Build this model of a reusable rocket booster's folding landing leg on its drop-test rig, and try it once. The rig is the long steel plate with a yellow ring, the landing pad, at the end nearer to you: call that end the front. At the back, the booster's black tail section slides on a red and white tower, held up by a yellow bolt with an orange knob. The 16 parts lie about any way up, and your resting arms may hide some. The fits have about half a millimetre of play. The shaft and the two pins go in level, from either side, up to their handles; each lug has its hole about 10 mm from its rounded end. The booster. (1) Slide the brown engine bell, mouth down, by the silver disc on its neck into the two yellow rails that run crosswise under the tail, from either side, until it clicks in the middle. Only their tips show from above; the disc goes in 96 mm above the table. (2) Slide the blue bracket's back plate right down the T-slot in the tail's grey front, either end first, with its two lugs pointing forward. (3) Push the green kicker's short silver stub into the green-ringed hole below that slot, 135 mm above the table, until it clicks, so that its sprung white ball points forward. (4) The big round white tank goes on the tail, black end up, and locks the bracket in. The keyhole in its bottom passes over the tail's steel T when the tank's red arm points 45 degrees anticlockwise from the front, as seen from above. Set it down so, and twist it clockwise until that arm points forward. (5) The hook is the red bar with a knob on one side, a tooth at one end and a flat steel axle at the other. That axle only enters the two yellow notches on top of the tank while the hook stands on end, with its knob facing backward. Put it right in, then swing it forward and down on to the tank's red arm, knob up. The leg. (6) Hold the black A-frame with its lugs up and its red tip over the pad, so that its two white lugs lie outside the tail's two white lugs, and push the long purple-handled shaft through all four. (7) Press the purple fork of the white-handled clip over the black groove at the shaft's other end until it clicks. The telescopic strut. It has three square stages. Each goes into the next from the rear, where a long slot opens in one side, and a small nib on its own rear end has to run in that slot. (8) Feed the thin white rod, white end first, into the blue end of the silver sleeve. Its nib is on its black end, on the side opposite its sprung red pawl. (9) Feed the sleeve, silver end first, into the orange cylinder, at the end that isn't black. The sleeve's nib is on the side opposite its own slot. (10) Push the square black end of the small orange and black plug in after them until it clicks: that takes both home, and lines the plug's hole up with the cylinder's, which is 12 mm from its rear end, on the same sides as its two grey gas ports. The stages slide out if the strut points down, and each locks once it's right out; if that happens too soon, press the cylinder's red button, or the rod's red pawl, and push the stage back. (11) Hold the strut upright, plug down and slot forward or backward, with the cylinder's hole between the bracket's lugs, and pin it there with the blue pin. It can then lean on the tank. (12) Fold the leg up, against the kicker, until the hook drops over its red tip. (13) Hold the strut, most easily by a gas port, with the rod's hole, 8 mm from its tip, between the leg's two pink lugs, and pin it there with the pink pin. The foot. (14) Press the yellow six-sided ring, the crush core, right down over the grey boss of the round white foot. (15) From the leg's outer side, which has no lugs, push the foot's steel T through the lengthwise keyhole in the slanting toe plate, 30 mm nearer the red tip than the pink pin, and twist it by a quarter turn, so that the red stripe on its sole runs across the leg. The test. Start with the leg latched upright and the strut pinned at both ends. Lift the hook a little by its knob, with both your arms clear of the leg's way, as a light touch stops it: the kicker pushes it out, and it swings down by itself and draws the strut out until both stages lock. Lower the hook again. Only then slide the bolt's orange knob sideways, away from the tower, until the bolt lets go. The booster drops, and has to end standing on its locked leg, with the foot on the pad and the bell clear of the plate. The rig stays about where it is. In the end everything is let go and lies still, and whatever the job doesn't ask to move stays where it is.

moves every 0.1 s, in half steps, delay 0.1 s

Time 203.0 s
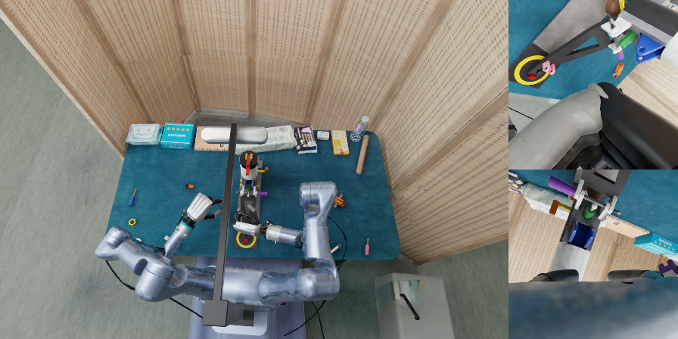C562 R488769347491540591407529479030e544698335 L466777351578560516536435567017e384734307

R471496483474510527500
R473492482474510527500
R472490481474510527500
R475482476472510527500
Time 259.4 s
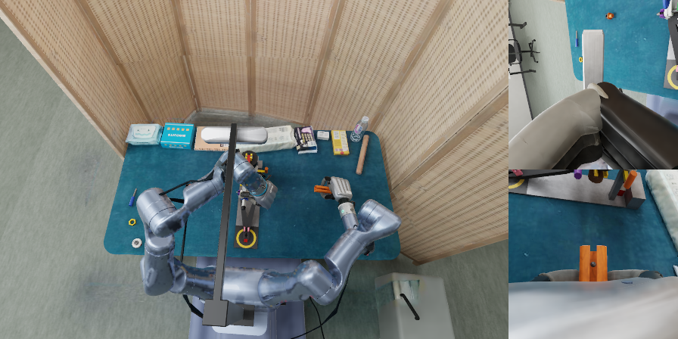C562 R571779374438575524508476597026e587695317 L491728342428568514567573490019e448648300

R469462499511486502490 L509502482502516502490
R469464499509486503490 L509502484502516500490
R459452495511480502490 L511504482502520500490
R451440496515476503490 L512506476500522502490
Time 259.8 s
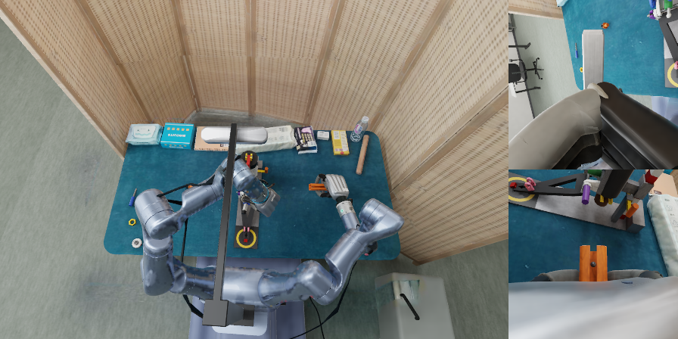C562 R564771373435573521497469595026e586691316 L493729338430567524565574482019e447647299

R451444496515476503490e489482504 L513504481500524502490
R449444497514476502490e485482507 L514504485500526500490
R451446496514478502490 L512506486500524500490
R451446496515476503490 L512506500500518502490
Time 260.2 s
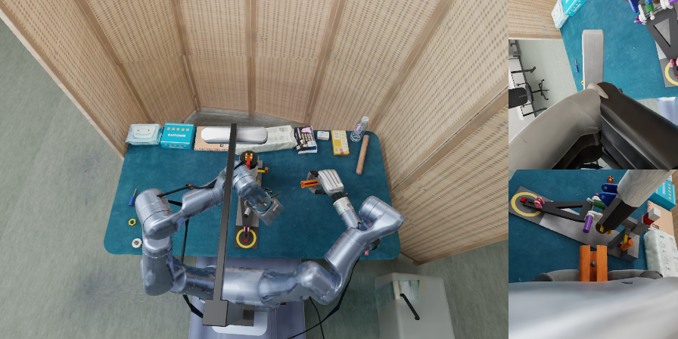C562 R553758372430569517481459589026e584687317 L496730334436566538559575470019e447648299

R449446497515476503490 L517504515500516500490
R453450498514478502490 L516502520500512500490
R451452496515476503490 L508500511
R447450497515474503490
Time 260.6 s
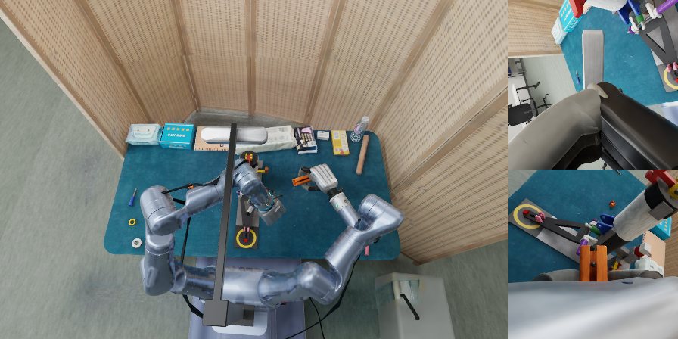C562 R544750371426567512470452582026e582684317 L498730336439566543556575465019e448649301

R455454498513478504490
R453454498515476503490
R447452497517472503490
R455460496515478503490
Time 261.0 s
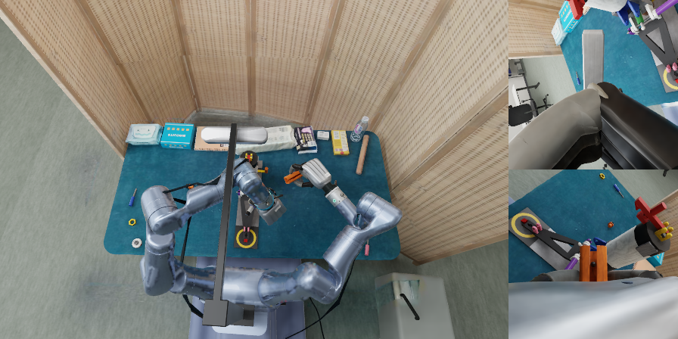C562 R533740370423564504456443569026e580682318 L499730337439566543556575465019e448649301

R455464496515476503490
R448462495517472503490
R459468495513478502490
R464476492511480502490
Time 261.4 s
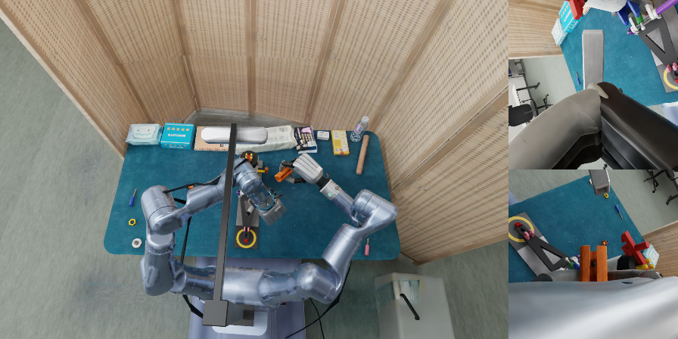C562 R525734369422563498448437558026e578682319 L499730337439566543556575465019e448649301

R464478490513478504490
R464478490513478504490
R479486494509486503490
R484492489506490501490
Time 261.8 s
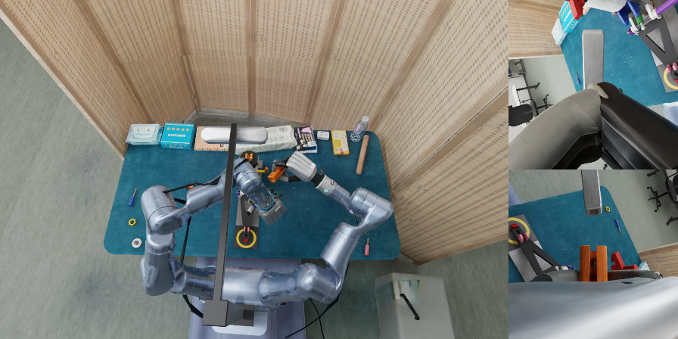C562 R519731368422562492442432546026e576683321 L499730337439566543556575465019e448649301

R485496484504492501490
R485496484504492501490
R487496486504494501490
R488496488504494501490
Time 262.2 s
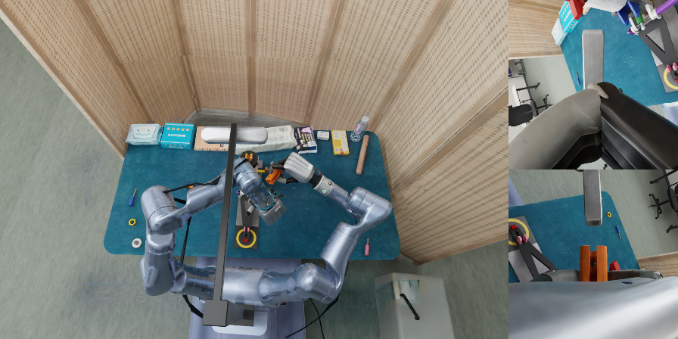C562 R516731365422562490440431541026e575684322 L499730337439566543556575465019e448649301

R488494488502494502490e509502494
R488496488504494501490e511502494
R492496491504494501490
R495498495
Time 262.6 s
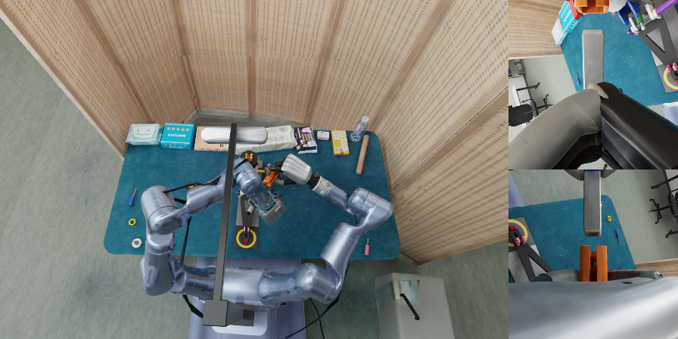C562 R514730363422562489439430537026e576684322 L499730337439566543556575465019e448649301

hold
hold
hold
hold
hold
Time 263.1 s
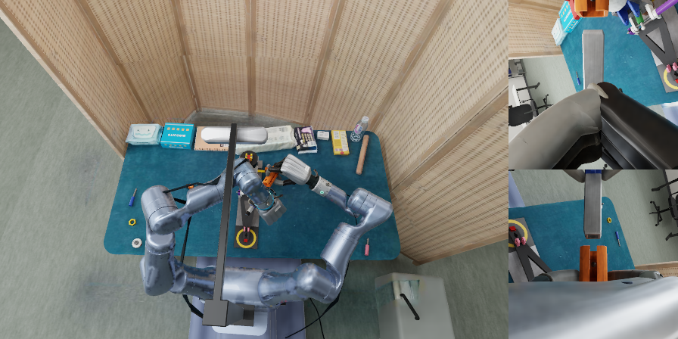C562 R514730363422562488439430536026e576684322 L499730337439566543556575465019e448649302

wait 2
L501500508500502498490
L504500513
L504500513500500498490
L504500510
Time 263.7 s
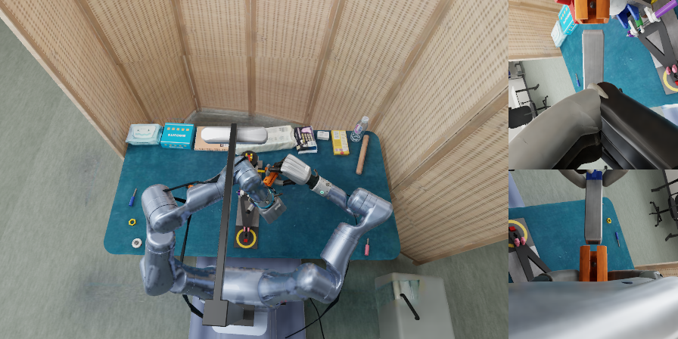C562 R514730363422561488439429536026e576684322 L499730339440567544556574464019e449650303

L503500508
L505500507
L505500507
L505498507
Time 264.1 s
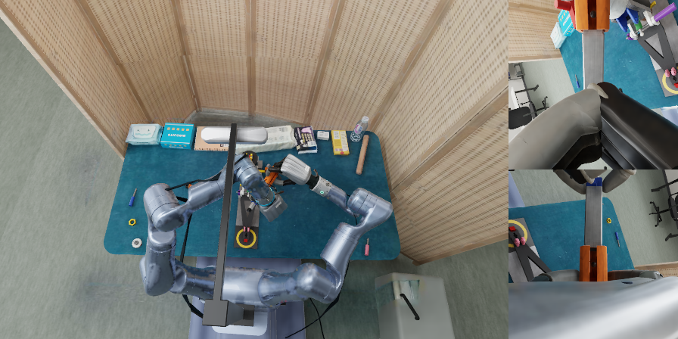C562 R514730363422561488439429536026e576684322 L500731340440567544557574464019e449650304

L503498508
L503500506
hold
hold
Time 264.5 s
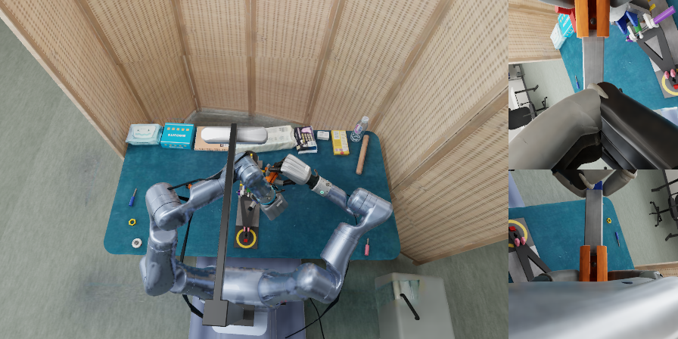C562 R514730363422561488439429536026e576684322 L501730341440567544557574464019e450651305

hold
L506500509
L511500518
L514500524
R499498496 L517498527
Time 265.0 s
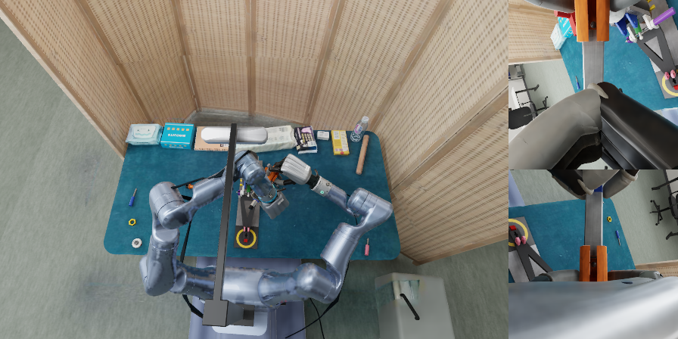C562 R514731364422562489439430537026e576684322 L502731343439567543556574463019e452653306

R497496492 L517496529
R492494489 L519494529503500495490
R489494486498494502490 L519494529505500495490
R489494482498494502490 L517494525507500495490
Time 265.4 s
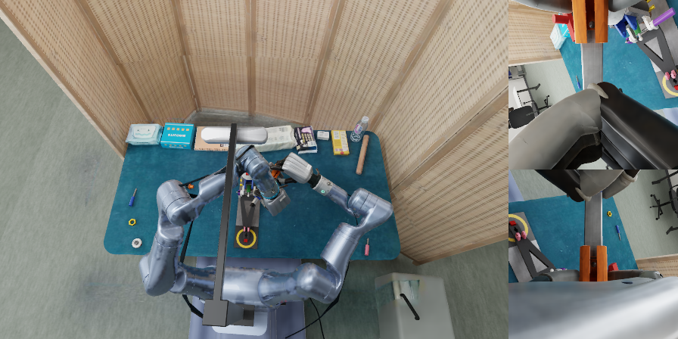C562 R516731366422563492439430538026e576684322 L503731345438567542555574462019e455655308

R486494480498492502490 L519492525507500495490
R486494480498492502490 L519492527505500495490
R489496484498494502490 L517494525503500495490
R495500495 L509496517
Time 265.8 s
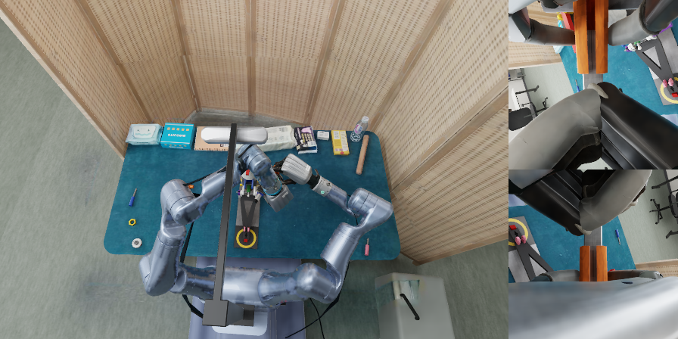C562 R514730363422562489439430537026e576684321 L506731349440567543557574463019e457657310

L506498509
L503498504
hold
hold
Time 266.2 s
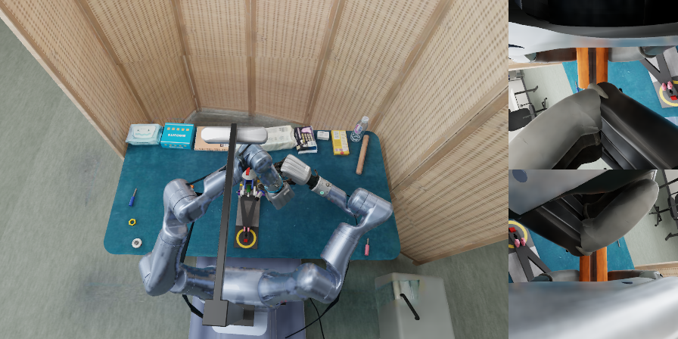C562 R514730363422561488439429536026e576684322 L506730350440567543557574464019e458658311

L500500500502500500525
L500500500502500500525
L500498500500500500515
L502500498500500500505
hold
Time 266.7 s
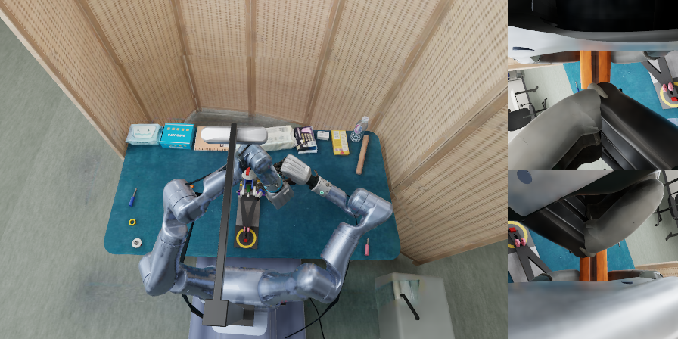C562 R514730363422561488439430537026e576684322 L506730351440567544557574464032e458658310

hold
hold
L518478487
L536458475
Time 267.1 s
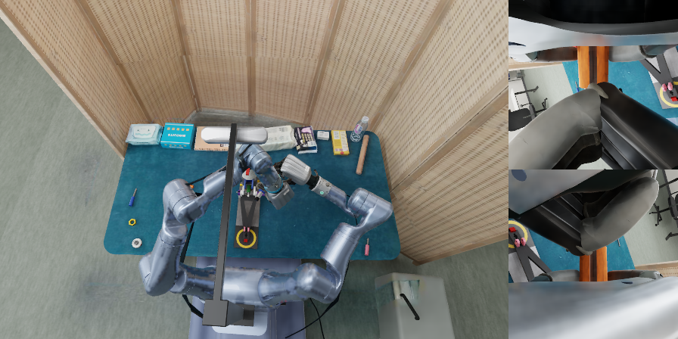C562 R514730363422561488439430537026e576684322 L507730350440567544557574464032e458658310

L529470483
L509490494
hold
hold
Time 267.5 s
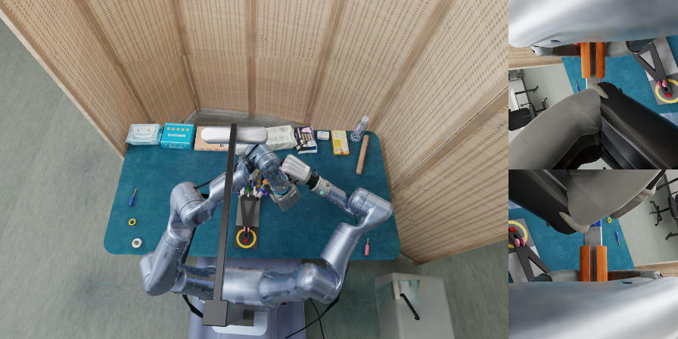C562 R514730363422561488439430537026e576684322 L511725347440567544557574464032e462659309

hold
hold
L505484493499492492500
L509470484500486486500
L497468482500480480500
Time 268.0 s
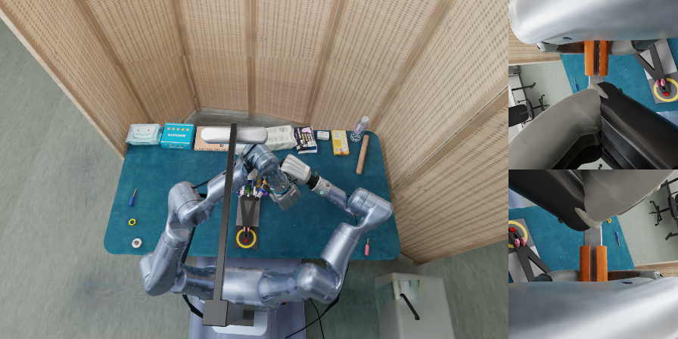C562 R514730363422561488439430537026e576684322 L511723346441569541561572467032e459657308

L478476481500474478500
L461488489500472480500
L452500492500472480500
L443510500500470480500
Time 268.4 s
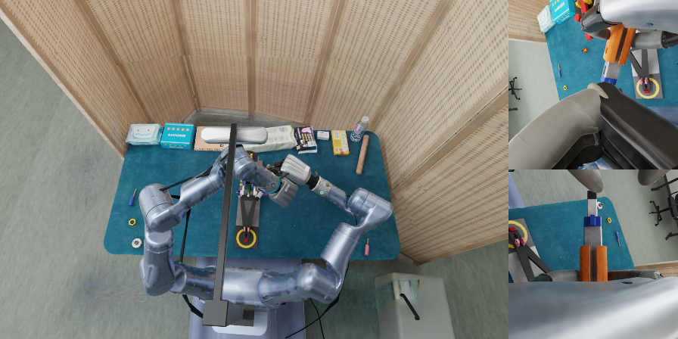C562 R514730363422561488439430537026e576684322 L507717344446579531577560481032e445649302

L438518505501470482500
L433528510501468484500
L431536512503468483500
L455526508501482492500
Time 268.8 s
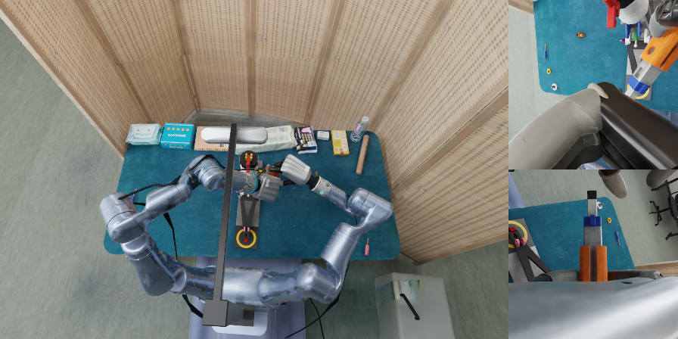C562 R514730363422561488439430537026e576684322 L493721346454586520589546504032e427645295

L459530507501484492500
L452536517504476487500
L452536515503478491500
L456540514501480492496
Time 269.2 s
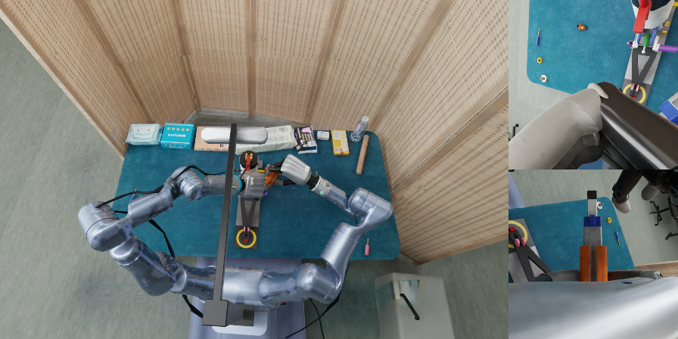C562 R514730363422561488439430537026e576684322 L486726348457589516590541515033e419645292

L453544522502476489500
L451546521503476491500
L455548522503478491500
L456550528503476491500
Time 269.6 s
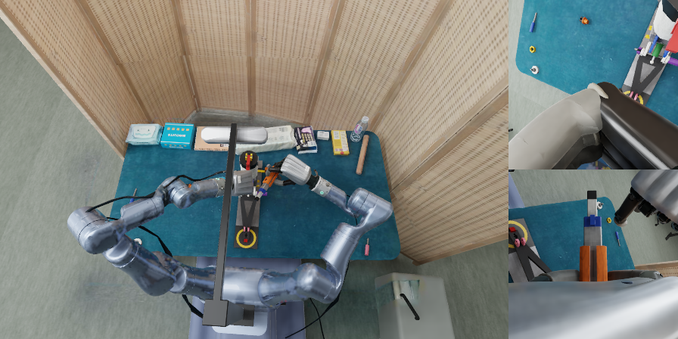C562 R514730363422561488439430537026e576684322 L478734352462592512589534530033e415645291

L455552530503476491500
L460552538503478493500
L465552543503478493500
L469548544505480493500
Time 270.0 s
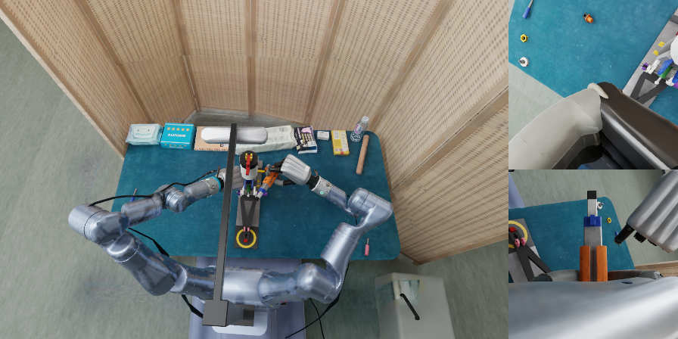C562 R514730363422561488439430537026e576684322 L469745361466594508584527547033e416647297

L480530526503488495500
L482534524502488498500
L479546532503484495500
L470558538503480495500
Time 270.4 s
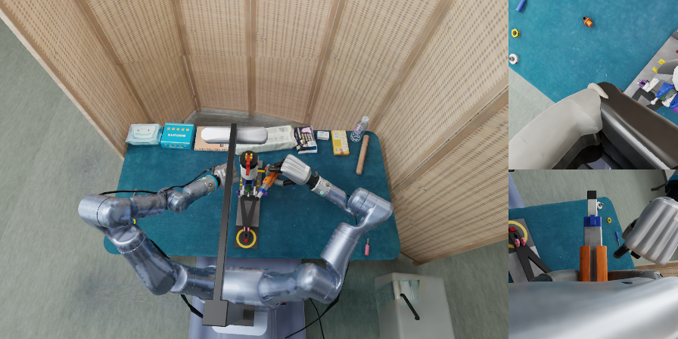C562 R514730363422561488439430537026e576684322 L465751367468594508581523554033e419650304

L480536524502488498500
L479538518504488497500
L476552525506482497500
L467566522504480497500
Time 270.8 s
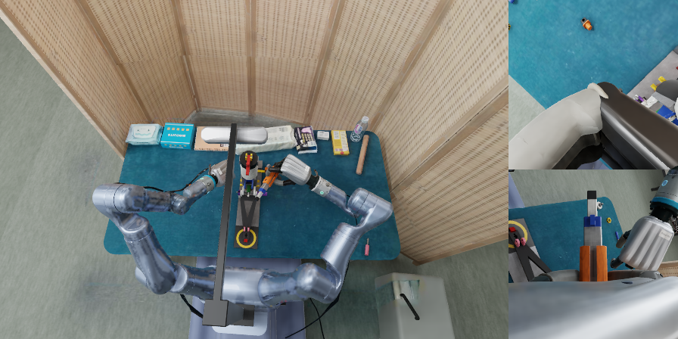C562 R514730363422561488439430537026e576684322 L461761372470595507575519563032e422655314

L478538516502488498500
L477538510504486499500
L473554511506482499500
L467570506504478499500
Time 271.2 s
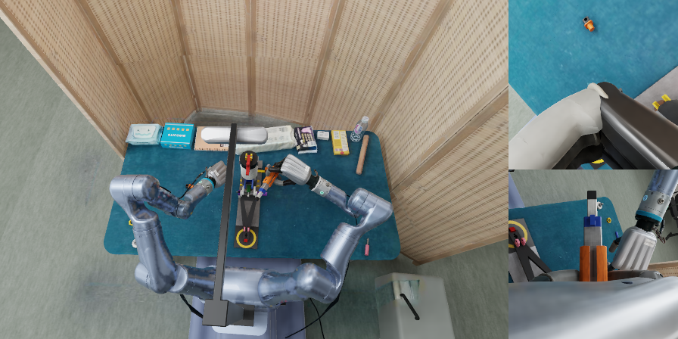C562 R514730363422561488439430537026e576684322 L457770375471595506568516571032e427664324

L477540506504486497500
L482538511506486499500
L475554519508480499500
L473566517506478499500
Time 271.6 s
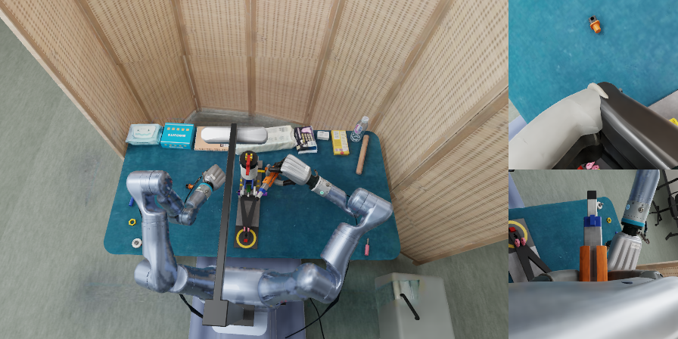C562 R514730363422561488439430537026e576684322 L452781377471596506559513580032e430676333

L482536515506486499500
L489536518506488499500
L484552527506482499500
L479566530506478501500
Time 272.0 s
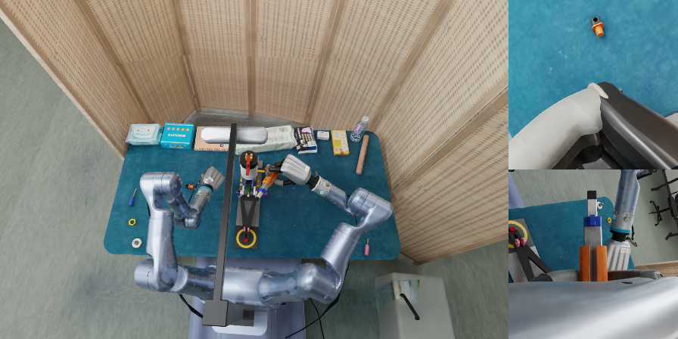C562 R514730363422561488439430537026e576684322 L448791380471595506549510587032e434689338

L490536522506488499500
L492536522506488499500
L484548527508482501500
L484554525507482503500
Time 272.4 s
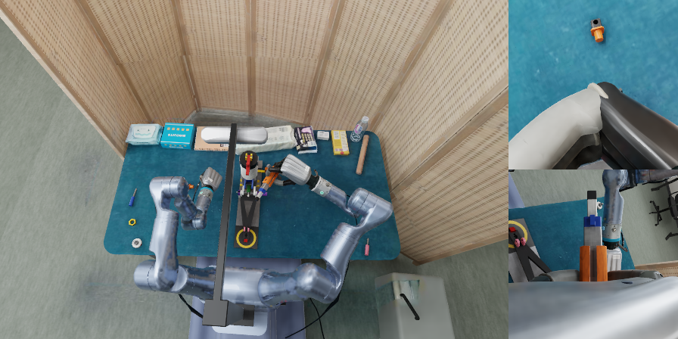C562 R514730363422561488439430537026e576684322 L445801385470595506538507592032e436701340

L488536524506486501500
L491530520506488501500
L489528516504488501500
L492524514504490501500
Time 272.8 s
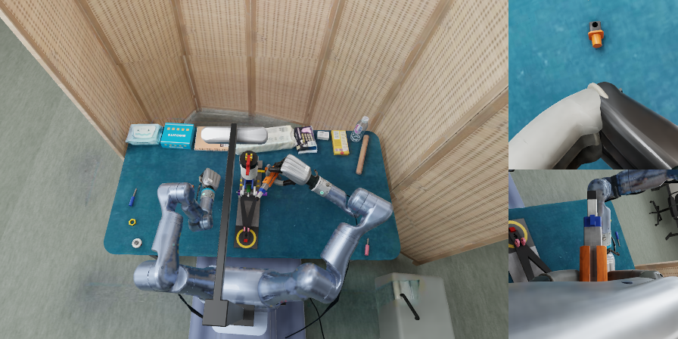C562 R514730363422561488439430537026e576684322 L442809389468594506529503596032e438712340

L492518512504492501500
L495516507502494500500
L493514505502494500500
L495514505500494502500
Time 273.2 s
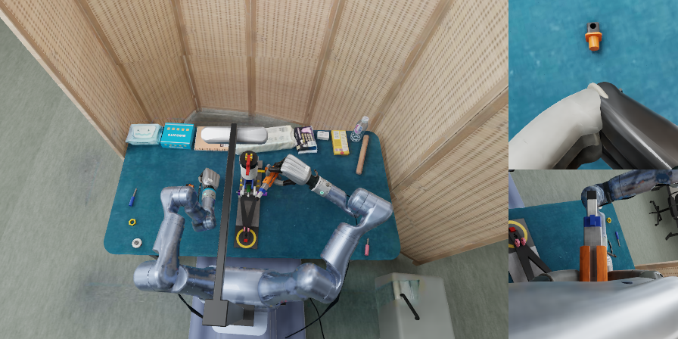C562 R514730363422561488439430537026e576684322 L441813391467594507524501597032e439717339

L494514503500494502500
L497514507
L496512503500496500500
L496506501
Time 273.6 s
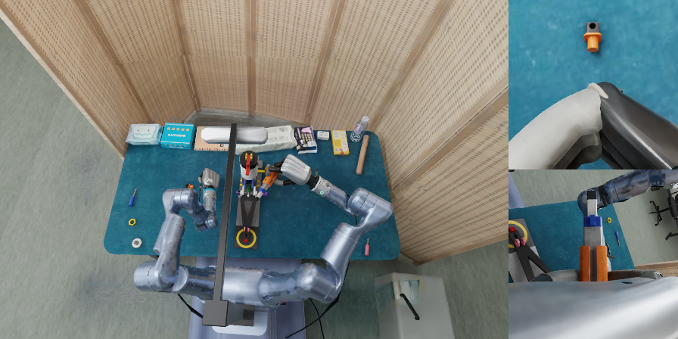C562 R514730363422561488439430537026e576684322 L440815392466594507521500598032e440719338

hold
hold
L499502496
hold
hold
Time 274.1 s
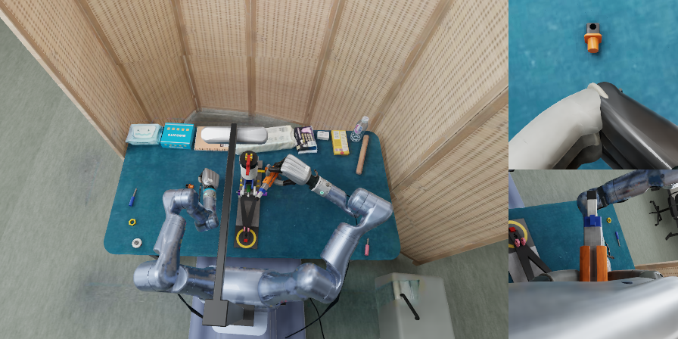C562 R514730363422561488439430537026e576684322 L440815392466594507520500598032e440720338

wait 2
L476504504
L453506510
L429508514
L431510514
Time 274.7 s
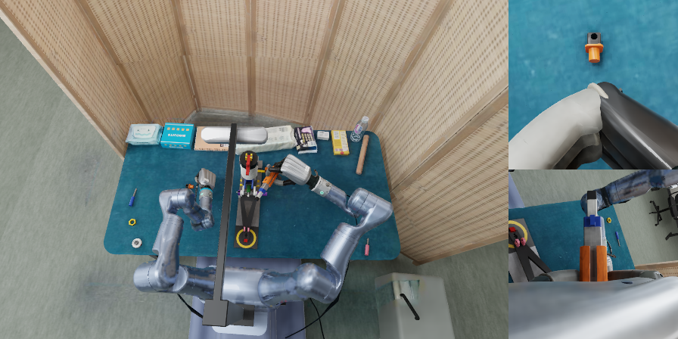C562 R514730363422561488439430537026e576684322 L434817393467594506520501598032e436720338

L441508510500500502500
L459516509
L471524507
L480528503
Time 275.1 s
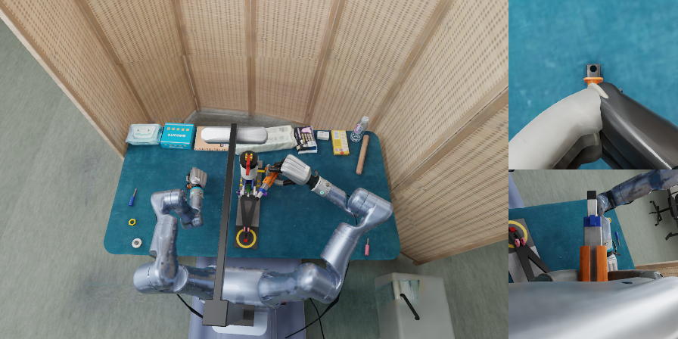C562 R514730363422561488439430537026e576684322 L424820395466594507520500598032e430722338

L485520505
L489512504
L492510503
L494512503
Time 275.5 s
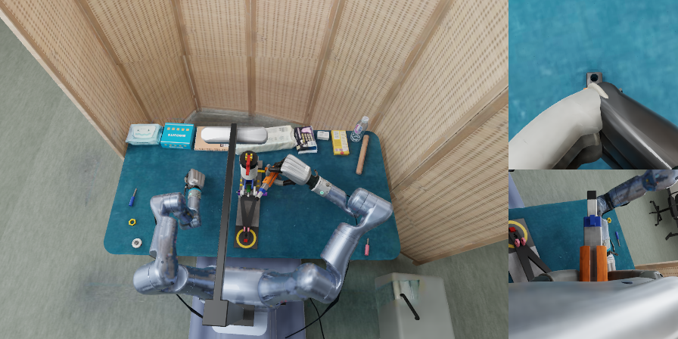C562 R514730363422561488439430537026e576684322 L422824396466594507520500598032e428727337

L494512503
L492512503
L494512501
L494510501
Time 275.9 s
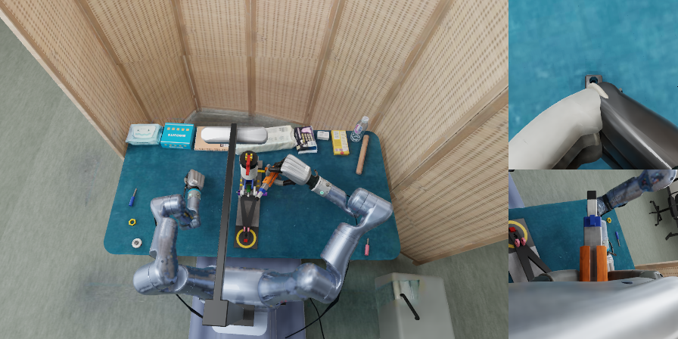C562 R514730363422561488439430537027e576684322 L421826396466594506520500598032e428729336

L498506502500502500469
L498502502500502500469
L498500500500502500491
L498500500500500500491
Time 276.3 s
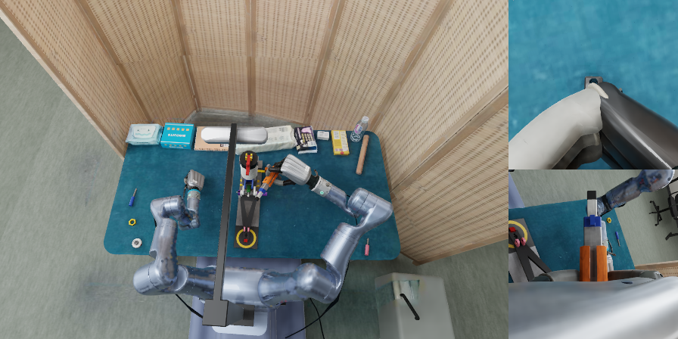C562 R514730363422561488439430537027e576684322 L421827396466594507521500598014e428729335

L498500500500500500491
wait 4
R499498496498496502490 L500470500
R497498492499494504490 L502440500502504500491
R499500494 L518426501505514495491
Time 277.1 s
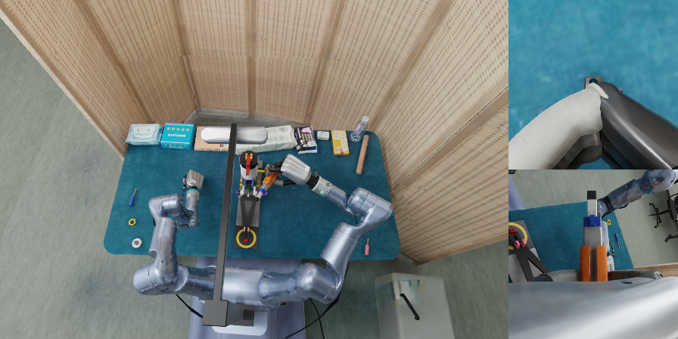C562 R513730362421560486439429536027e576684322 L419821396466594508522500598014e426725337

L531434492506522489491
L527438489506522491491
L525440483505520493491
Re511502492 L533440480506522491491
